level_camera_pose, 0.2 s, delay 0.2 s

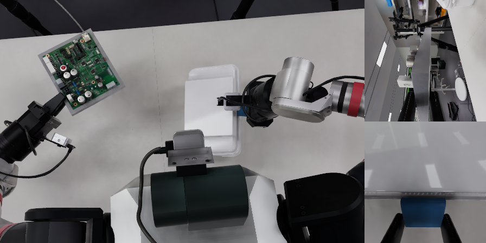R 193 1048 197, -19 98 1, 1 -1 100, 48. L -320 1001 214, 70 1 71, -1 100 -1, 16. Camera 1212, 0 99 15, 100 0 0
R548762299481598501501499600048 L420750304570501571499600499016

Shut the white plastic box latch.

R550769299486599501501499600047 L420750304570501571499600499000
